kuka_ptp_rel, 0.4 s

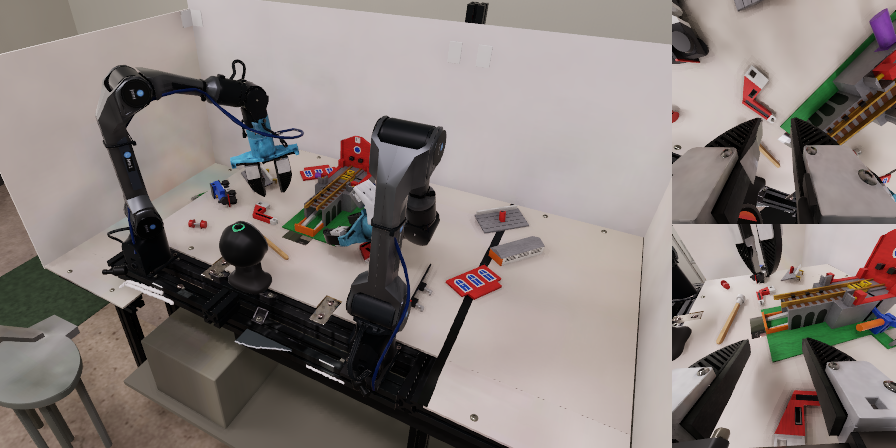R joints -1 97 -26 -87 -60 27, 250 -74 205, 23 87 -45, 97 -25 0, 69. L joints -28 90 -65 -2 63 -67, 273 136 235, 9 -9 -99, 66 -74 13, 35. Camera -543 -509 840, 71 40 -57, 49 -87 0

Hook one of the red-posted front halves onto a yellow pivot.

R: GRIP(69.6)
L: PTP_REL {A1 8.02, A2 -0.98, A3 3.30, A4 -6.95, A5 0.23, A6 -4.27}
L: GRIP(35.6)
